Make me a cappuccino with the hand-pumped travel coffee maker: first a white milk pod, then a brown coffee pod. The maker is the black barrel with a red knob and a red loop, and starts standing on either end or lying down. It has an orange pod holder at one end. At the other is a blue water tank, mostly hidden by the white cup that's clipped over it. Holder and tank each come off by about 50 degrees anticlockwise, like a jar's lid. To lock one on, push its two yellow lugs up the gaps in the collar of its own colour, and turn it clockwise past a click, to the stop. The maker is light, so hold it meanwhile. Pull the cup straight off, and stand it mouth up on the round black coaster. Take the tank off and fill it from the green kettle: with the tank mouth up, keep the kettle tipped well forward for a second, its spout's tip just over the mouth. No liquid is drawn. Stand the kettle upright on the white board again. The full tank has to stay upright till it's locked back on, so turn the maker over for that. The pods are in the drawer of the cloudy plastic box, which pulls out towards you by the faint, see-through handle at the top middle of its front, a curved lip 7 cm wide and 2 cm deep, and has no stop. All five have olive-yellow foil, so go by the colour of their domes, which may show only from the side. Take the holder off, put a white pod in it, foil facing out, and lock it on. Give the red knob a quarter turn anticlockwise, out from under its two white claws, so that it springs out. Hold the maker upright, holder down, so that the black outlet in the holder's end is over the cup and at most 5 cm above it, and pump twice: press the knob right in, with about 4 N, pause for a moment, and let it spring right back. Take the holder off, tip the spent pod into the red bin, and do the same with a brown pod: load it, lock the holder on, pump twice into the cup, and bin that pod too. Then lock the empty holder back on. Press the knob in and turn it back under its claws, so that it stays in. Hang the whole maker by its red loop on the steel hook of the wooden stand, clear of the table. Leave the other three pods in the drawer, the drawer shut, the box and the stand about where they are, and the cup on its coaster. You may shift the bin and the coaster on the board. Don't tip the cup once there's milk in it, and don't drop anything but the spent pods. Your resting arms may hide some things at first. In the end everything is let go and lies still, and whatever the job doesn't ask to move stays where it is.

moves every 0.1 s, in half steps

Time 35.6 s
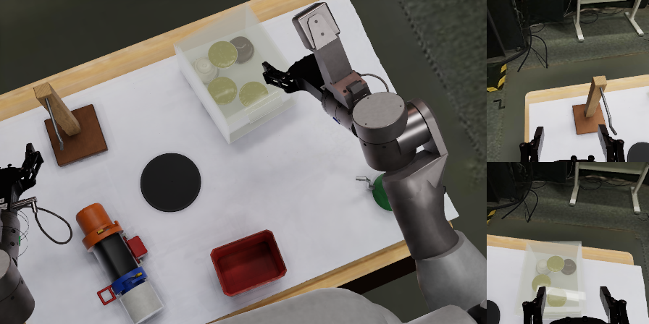C576 R517749354458561567585502553070e580738245 L411745312480557579597499526071e432734184

L511526487494498492500
L524550474489496482500
L528562469486494478500
L524562468486494478500e517502487
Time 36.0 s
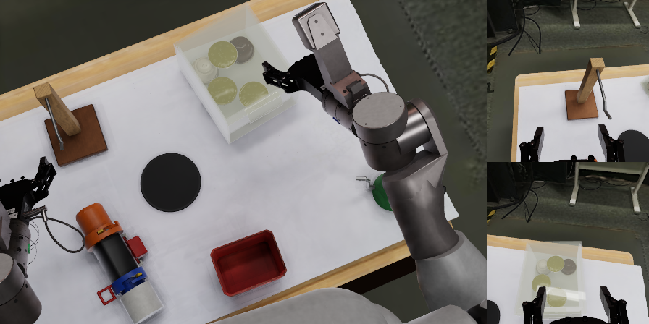C576 R517749354458561567585502553070e580738245 L415752308484564576596491528070e436735183

L526564467484494478500e510498484
L522562467485494482500
L526560469486496480500
L526564467486494478500
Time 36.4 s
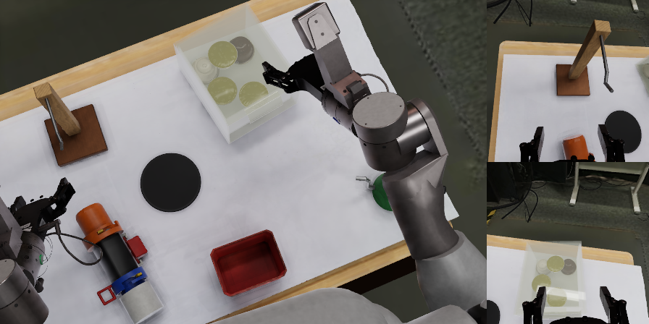C576 R517749354458561567585502553070e580738245 L421764302492573568592479532070e440736181

L524560468486494478500e500496483
L526562467486494478500e489492482
L520562467485496482500
L524560468485496482500
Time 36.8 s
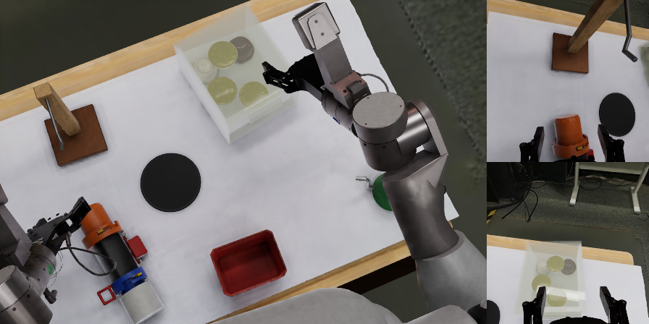C576 R517749354458561567585502553070e580738245 L427777295503580560586468539070e440735178

L514538479491496488500
L512530483493496491500e471488486
L514530484493498489500e458484486
L508532482492500493500
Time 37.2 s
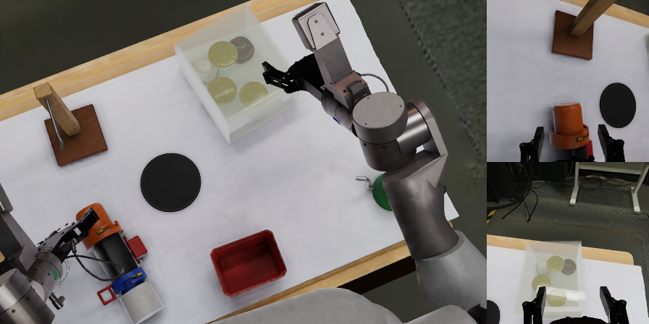C576 R517749354458561567585502553070e580738245 L429783292507582557583463542070e438734177

L509524486494498494500
L508520488496498494500e473488493
L508518490496498494500e461484491
L502518488
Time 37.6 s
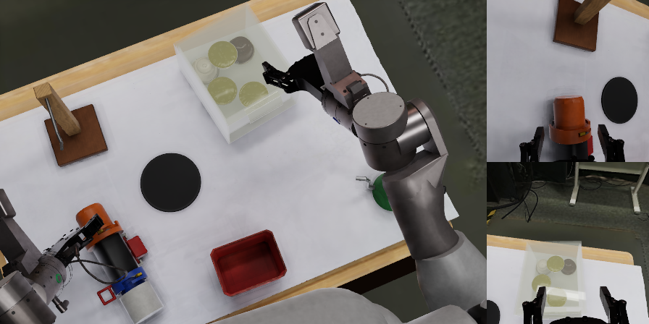C576 R517749354458561567585502553070e580738245 L431787290510583554580461545070e434732175

L505514493497500497500
L505514493498500495500
L505514493498500495500e473488497
L502508494e473488497
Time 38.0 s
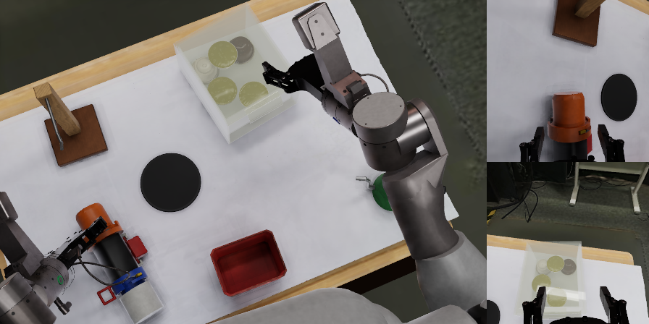C576 R517749354458561567585502553070e580738245 L432789289513584553579459546070e432731175

L498506495
hold
hold
L504522512
L512538521499498502500
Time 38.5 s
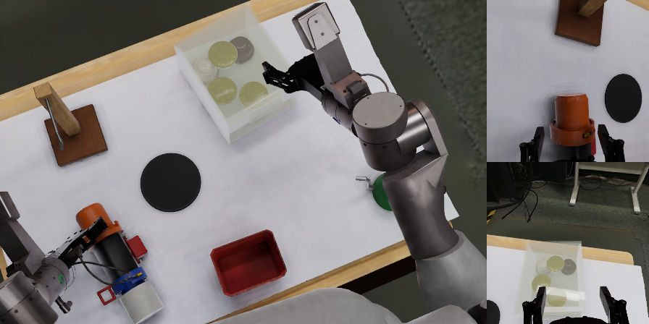C576 R517749354458561567585502553070e580738245 L432791289512584553579460546070e430730175

L516536520
L513528517
L505524517
L505522515
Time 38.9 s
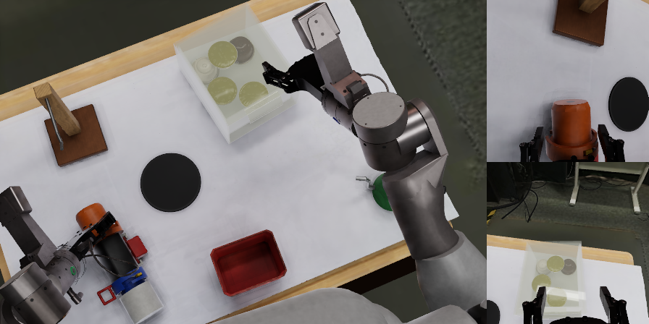C576 R517749354458561567585502553070e580738245 L434798293511584553579460547070e431732179

L504518512
L505514510
L503512510
L503510510
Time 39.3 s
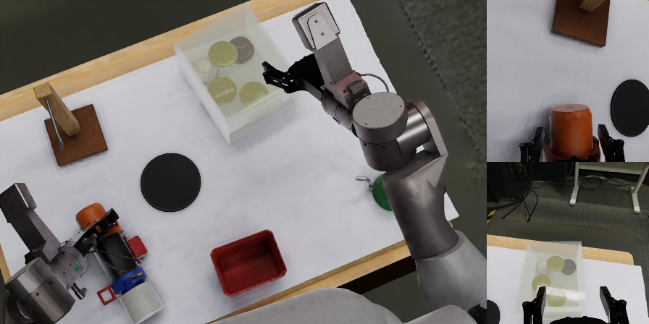C576 R517749354458561567585502553070e580738245 L435801295512584553579460547070e432733182

L501510509
L503512510
L502510505499498497467
L503510497498500499467
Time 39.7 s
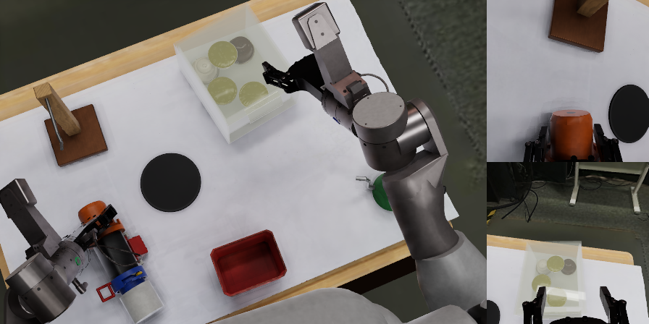C576 R517749354458561567585502553070e580738245 L435801297512583554578459546059e432734183

L503510492498500499478
L503510492496500499485
L503510492496500499485
L503510492497500501485
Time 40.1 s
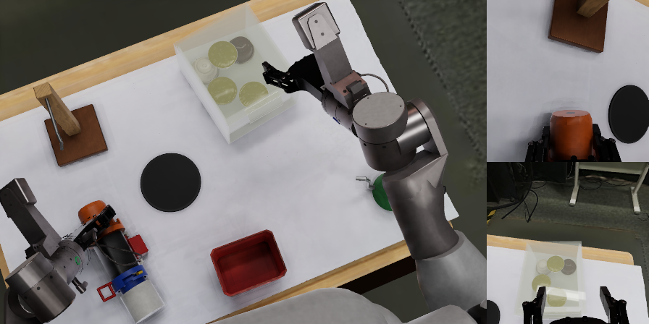C576 R517749354458561567585502553070e580738245 L435801298512583554578459546053e432734183

L503510492
L503510491
L503510491
L503510491
L503510491
L503510491
L503510491
L503510491
L503510491
L503510491
L503510491
L503510491
L503510491
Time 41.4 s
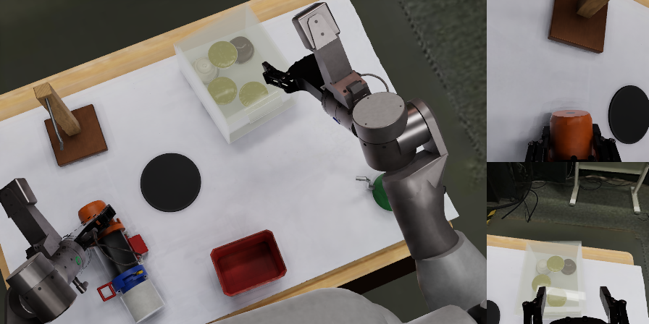C576 R517749354458561567585502553070e580738245 L435801298511583554578459546053e432734183

L503474491503500503490
L503438492511500510490
L505420504524500515490
L506422508531498519490
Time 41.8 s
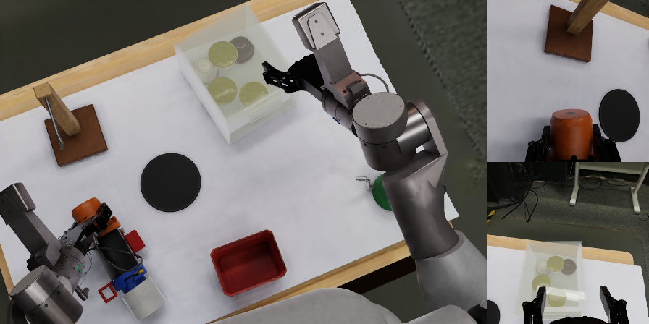C576 R517749354458561567585502553070e580738245 L434792297505579561581461544053e432732177

L511432500531498519490
L515432499531500519490
L513432498529500519490
L513432500529500519490
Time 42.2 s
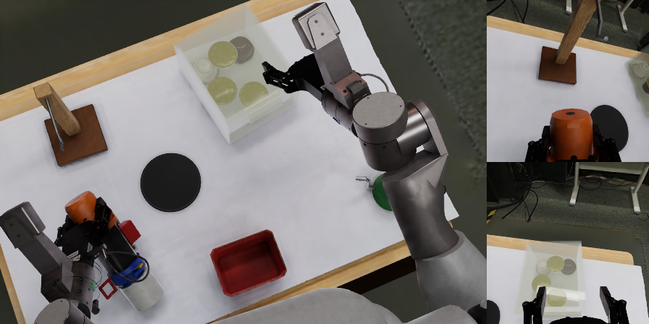C576 R517749354458561567585502553070e580738245 L435779297492563577586466537053e432727167

L512436502531500519490
L512442502531500519490
L511452500529500519490
L511456500529498519490
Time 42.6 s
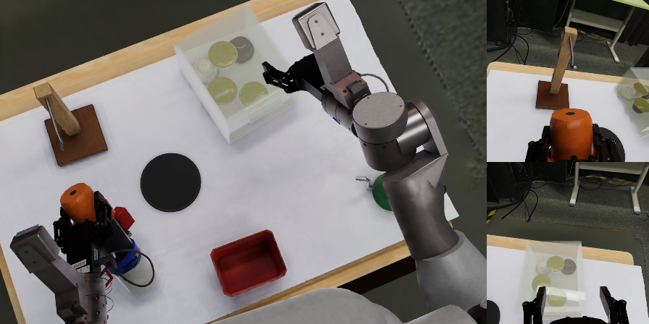C576 R517749354458561567585502553070e580738245 L435765298482539590592473530053e433724161

L507466498531498519490
L506474500531498519490
L504482499529498521490
L506484500529498521490
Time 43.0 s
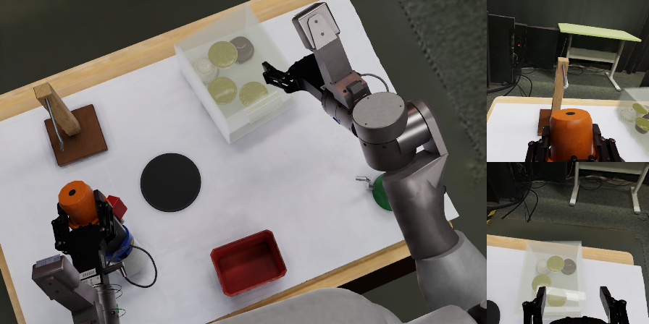C576 R517749354458561567585502553070e580738245 L436760298476515596595482527053e436724161

L504488501529498519490
L501490503531498519490
L499492504531498521490
L499492504531498521490
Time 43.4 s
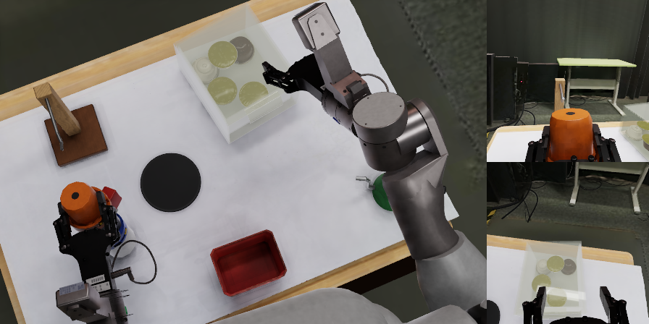C576 R517749354458561567585502553070e580738245 L437758298475489596597492524053e440729165

L499494504531498519490
L499496504529496519490
L498504506519496513490
L496510505511498506490
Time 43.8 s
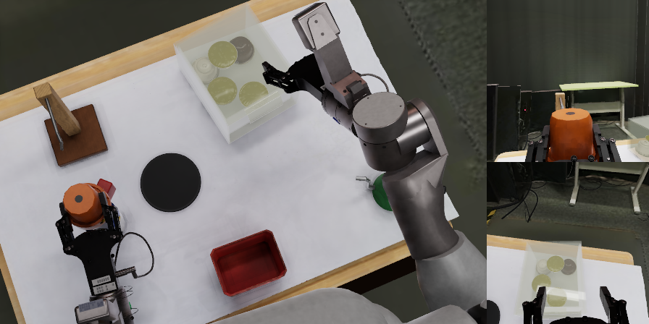C576 R517749354458561567585502553070e580738245 L437759298476471593597499525053e445733172

L497508503509500505490
L497506503509500505490
L496504505508498503490
L496504505
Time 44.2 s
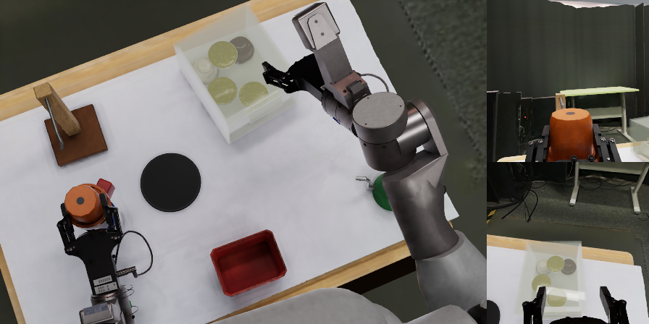C576 R517749354458561567585502553070e580738245 L437761298477466591597500525053e447735176

L497504503
L497504501500500500518
L497502501500500500518
L498502499500500500514
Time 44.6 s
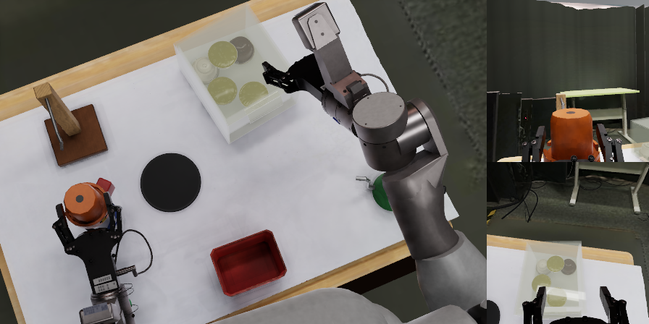C576 R517749354458561567585502553070e580738245 L437761298476466591597500525068e447735176

hold
hold
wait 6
L507510475
L514522448497502501500
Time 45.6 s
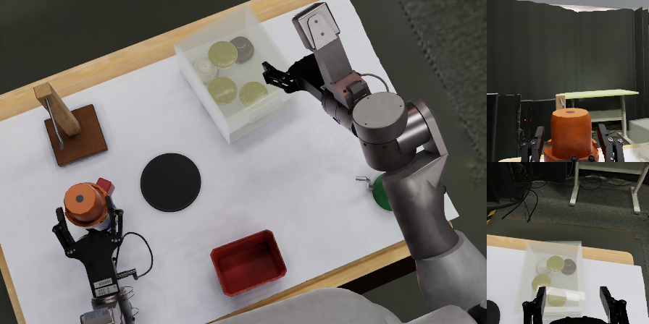C576 R517749354458561567585502553070e580738245 L438761295477465591597500524069e446735175

L513528443
L504526459492512499500
L500522470487520500500
L496518480486528504500
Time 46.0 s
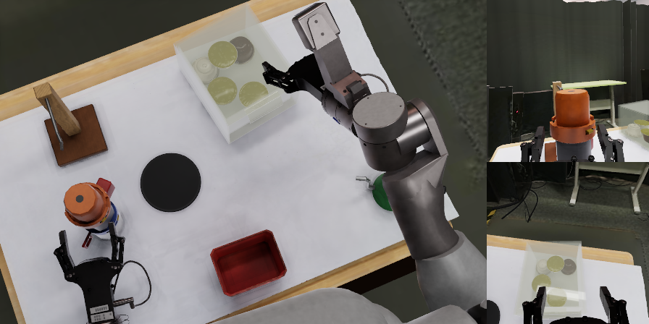C576 R517749354458561567585502553070e580738245 L438767287486472595599501515069e440731170

L500516489484532503500
L493516495484534503500
L493516495484534503500
L491522495484534503500
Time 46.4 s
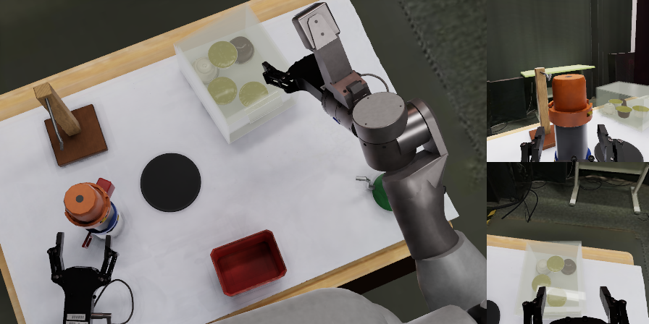C576 R517749354458561567585502553070e580738245 L436771286509483598600502491069e422723170

L489524494484532503500
L487526494486530504500
L487524494488526504500
L489520494490520503500
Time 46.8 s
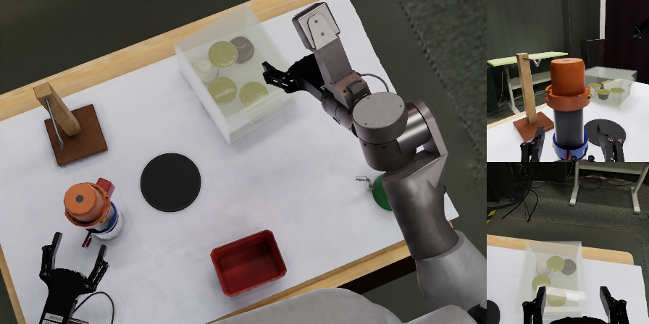C576 R517749354458561567585502553070e580738245 L434776284529493595596501471069e411717174

L494512498495510502500e497498503
L496510499496510501500e503502499
L493512495494510500500
L491516497493510502500
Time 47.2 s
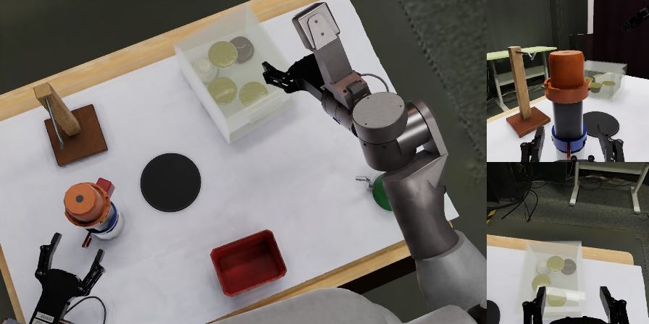C576 R517749354458561567585502553070e580738245 L433778284537497593593501463069e410717175

L492514497495512502500
L492514497496512501500
L492510497496508501500
L498504499e506504494
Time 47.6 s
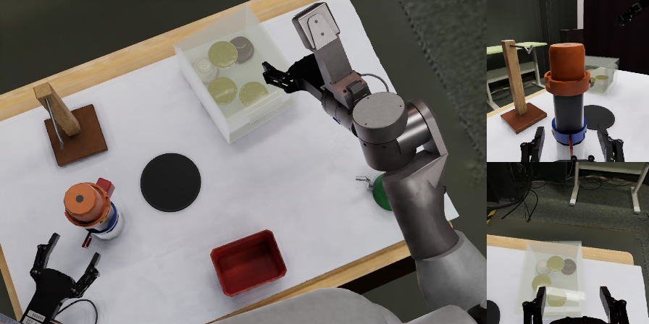C576 R517749354458561567585502553070e580738245 L431781283543500590590500457069e408716177

Le510506491
hold
L504502499
L504502499
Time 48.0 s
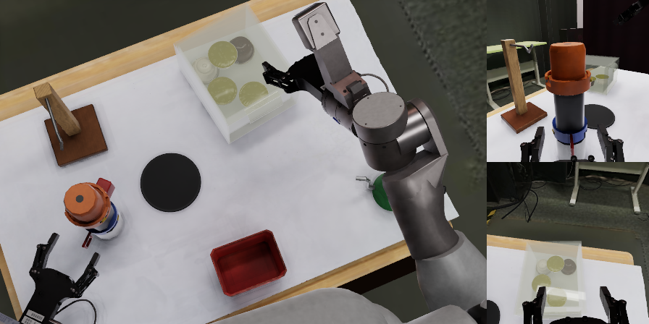C576 R517749354458561567585502553070e580738245 L431781283543500590590500457069e409717177

hold
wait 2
L514498528500496500500
L521496550
L523488550503496499500
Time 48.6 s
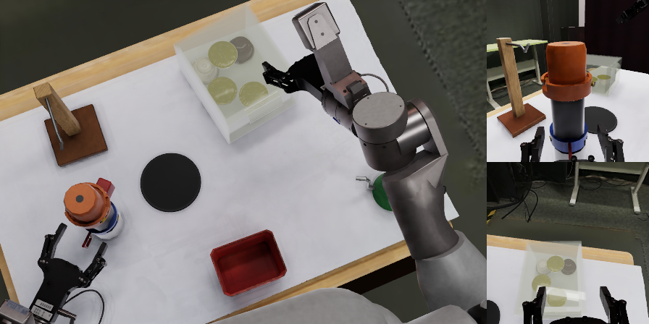C576 R517749354458561567585502553070e580738245 L434781287542501591591500458069e410718178

L515490543
L515494535
L512494532
L510496527e514514507
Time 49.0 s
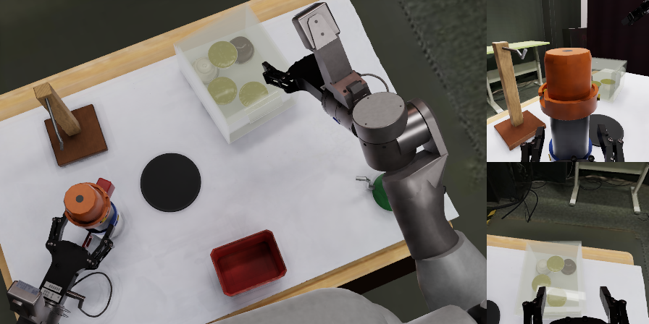C576 R517749354458561567585502553070e580738245 L437780295541500591591500459069e412721180

L507498522e513512505
L503498516
L504500512
L502498513
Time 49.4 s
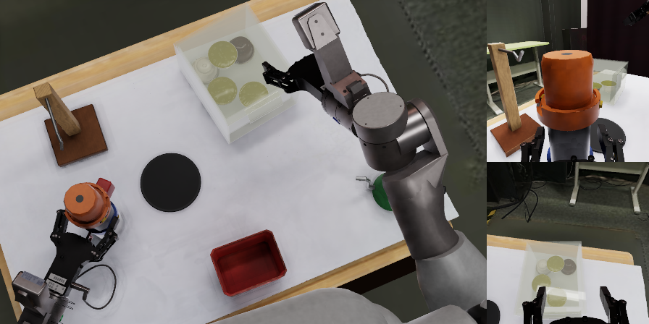C576 R517749354458561567585502553070e580738245 L438780298541500591591500459069e414723181

L504498514
L504500514
L501500509500500500464
L501500504500500500464
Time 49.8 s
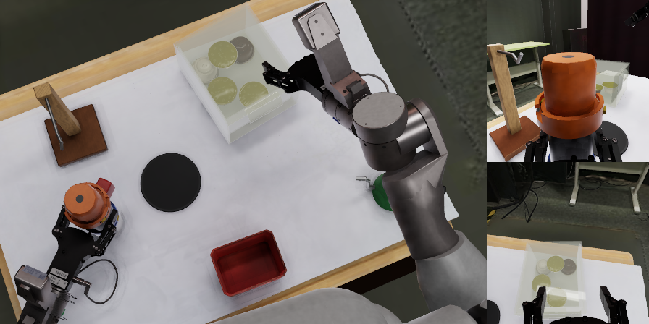C576 R517749354458561567585502553070e580738245 L439780300541500591591500459058e414723182

L499500502500500500476
L499500502500500500486
L499500502500500500486
L499500502500500500486
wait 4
R479508486501488503500 L508472507500504500490
R461516472504474508500 L514444513500506500490
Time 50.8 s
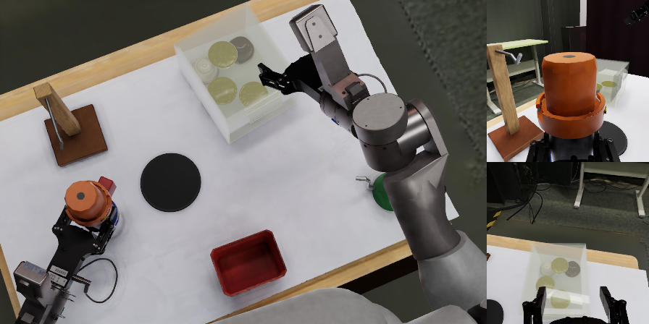C576 R513749352452559565582503558070e582737245 L440778301542502591591499458048e413722182

R466522469502476505500 L516434514503506499490
R472526471501478503500 L526438524504512499490
R460522469502472505500 L535442533504518499490
R466524471502474505500 L536440538504518499490
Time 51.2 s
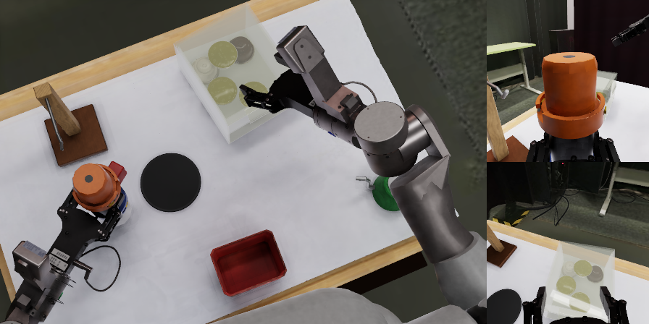C576 R505752346438555556569505572070e590735244 L445768306550502586586499450048e409719183

R466524469502476505500 L537440538504516499490
R463524466502474505500 L539440539504518499490
R466522469501474504500 L537440538504518499490
R466522471503474503500 L537438540506516500490
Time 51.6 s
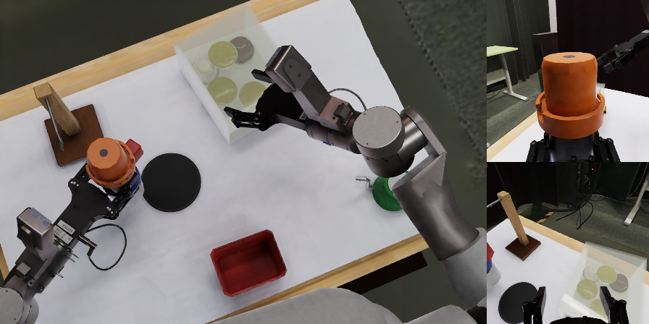C576 R497756340426551544554506584070e594733247 L453760313560502580580499440048e407719189

R461520472504474506500 L541436540504518499490
R465520473502476505500 L540438537505518498490
R460522469502472505500 L521456524507510498490
R449522463506466508500 L507478511
